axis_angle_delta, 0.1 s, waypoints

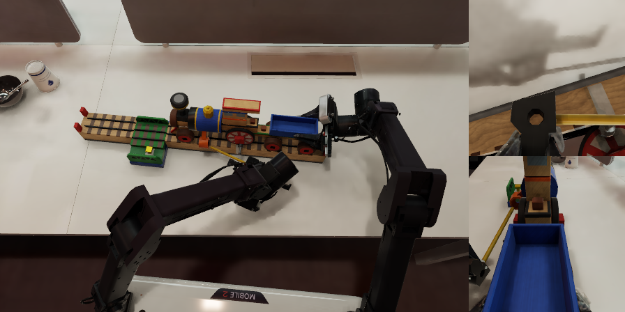R 474 -132 136, 4 97 -25, 100 -4 0, 52. L 379 -31 67, 62 1 -79, 28 93 23, 18. Camera 15 5 878, 43 4 -90, 8 -100 0

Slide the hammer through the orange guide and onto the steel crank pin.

right position: 0.0 0.0 0.0; rotation: 0.32 0.77 0.55 0.2; gripper: 1.0
left position: 0.3 0.6 0.3; rotation: 0.42 0.27 0.86 0.7; gripper: 0.0
